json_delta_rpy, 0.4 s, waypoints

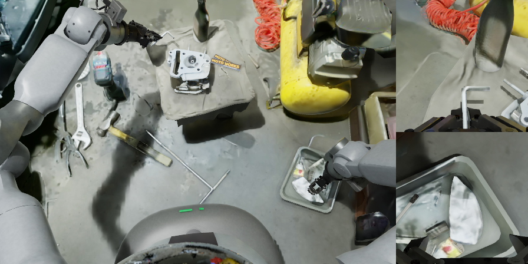R 264 -450 164, -7 -6 -100, -60 80 0, 97. L 737 85 405, 40 -55 -73, -78 -63 4, 6. Camera 122 -8 1252, 31 -2 -95, -5 -100 0

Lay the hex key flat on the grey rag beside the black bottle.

{"right": {"position": {"x": 0.2, "y": -0.2, "z": 0.0}, "rotation": {"roll": 0.0, "pitch": 0.1, "yaw": 0.0}}, "left": {"position": {"x": 25.3, "y": -27.4, "z": -15.7}, "rotation": {"roll": 5.1, "pitch": 2.4, "yaw": -0.1}, "grip": 0.00}}
